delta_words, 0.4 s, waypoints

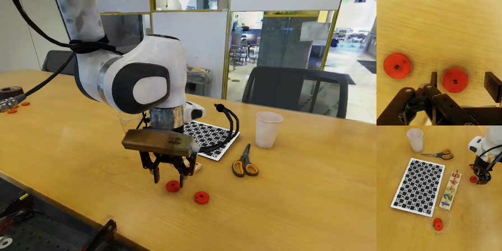R -48 377 441, 0 100 -2, -97 1 23, 64. Camera 407, 0 44 90, 100 0 0

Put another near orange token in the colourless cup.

R right 9 down 19 away 10 tipaway 1 ccw 1 close 1
